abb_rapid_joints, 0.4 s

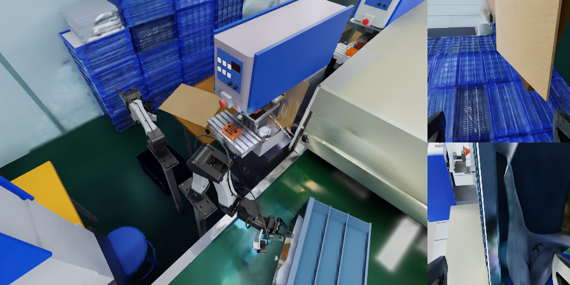R joints -72 96 21 64 -6 90, 141 -543 280, 39 -90 -18, -6 17 -98, 80. L joints 86 159 71 62 65 114, 181 612 69, 93 31 -19, -18 -6 -98, 84. Camera -205 -539 1164, 38 47 -80, 78 -63 0
T_ROB_R: MoveAbsJ [-72.0,95.8,21.1,64.2,-5.6,89.6], vmax, fine, tool0;
T_ROB_R: g_MoveTo 80.2;
T_ROB_L: MoveAbsJ [86.4,159.5,70.8,62.2,65.4,114.0], vmax, fine, tool0;
T_ROB_L: g_MoveTo 83.9;

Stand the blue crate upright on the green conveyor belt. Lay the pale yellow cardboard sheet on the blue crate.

T_ROB_R: MoveAbsJ [-71.4,104.6,25.0,75.4,-5.1,89.7], vmax, fine, tool0;
T_ROB_R: g_MoveTo 79.8;
T_ROB_L: MoveAbsJ [85.8,170.5,78.0,80.5,65.7,101.2], vmax, fine, tool0;
T_ROB_L: g_MoveTo 83.2;
